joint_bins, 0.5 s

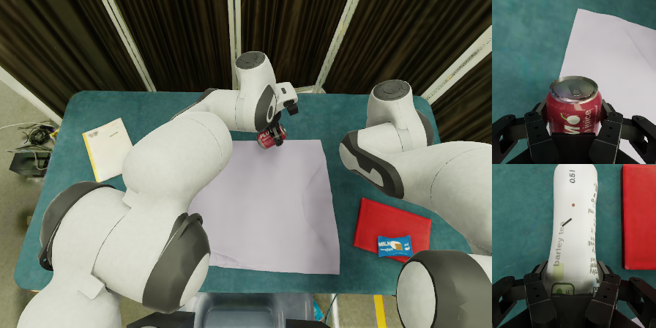R joints -3 24 -6 -114 -26 134 69, 582 -404 106, -8 -36 -93, -97 24 -1, 58. L joints -20 43 -3 -85 -18 131 14, 657 -76 93, -4 -28 -96, -93 -33 14, 57. Camera 231 -1 868, 38 2 -93, 7 -100 1

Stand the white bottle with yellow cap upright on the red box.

104 111 135 109 174 144 86 55 140 122 101 109 97 149 162 53
